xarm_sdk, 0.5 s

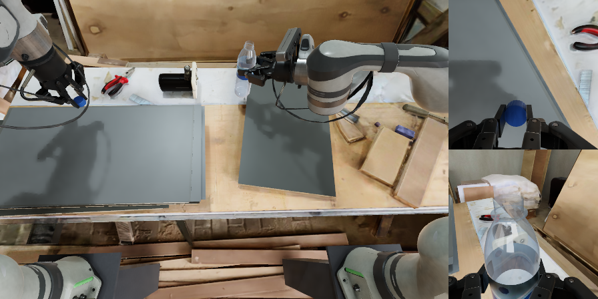R 622 -85 183, 45 83 -34, 88 -48 0, 57. L 480 412 188, 1 1 -100, 87 -49 0, 29. Camera 69 13 702, 43 -4 -90, -3 -100 3
right.set_servo_cartesian([621.8, -85.4, 182.6, -179.7, -70.0, 61.2])
right.set_gripper_position(549)
left.set_servo_cartesian([480.3, 411.7, 188.2, 179.9, -0.5, 60.9])
left.set_gripper_position(279)

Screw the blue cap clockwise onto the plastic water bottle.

right.set_servo_cartesian([628.9, -64.0, 181.5, -179.6, -70.0, 61.7])
right.set_gripper_position(412)
left.set_servo_cartesian([504.3, 351.2, 212.4, 180.2, -0.4, 61.3])
left.set_gripper_position(169)
